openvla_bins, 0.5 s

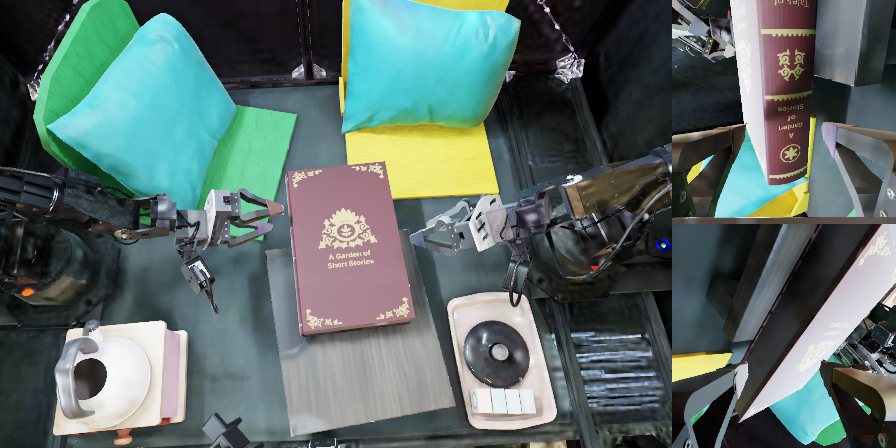R 142 14 690, -76 23 60, -54 29 -79, 60. L -107 -7 726, 92 2 40, -37 39 84, 60. Camera 793, 0 -39 -92

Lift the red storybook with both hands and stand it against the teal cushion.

124 98 153 104 111 164 255 132 128 131 128 129 130 253
